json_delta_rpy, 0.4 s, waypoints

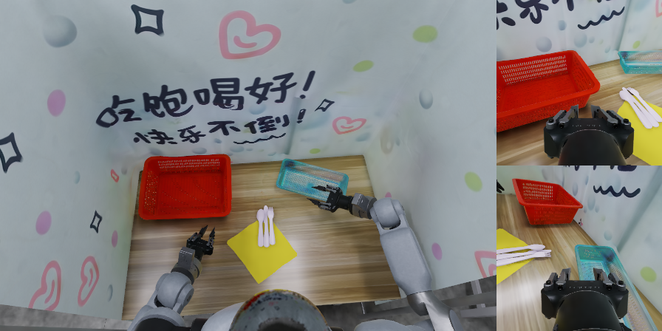R 522 -175 108, 43 72 -54, 90 -37 22, 46. L 357 196 129, 80 -19 -57, -24 -97 -1, 25. Camera 29 36 1257, 46 3 -89, 6 -100 0

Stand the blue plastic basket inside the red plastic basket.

{"right": {"position": {"x": 10.8, "y": 6.9, "z": -11.9}, "rotation": {"roll": -2.5, "pitch": 1.1, "yaw": 7.6}, "grip": 0.44}, "left": {"position": {"x": -0.1, "y": -1.1, "z": 1.3}, "rotation": {"roll": -0.1, "pitch": -0.1, "yaw": 0.0}, "grip": 0.24}}
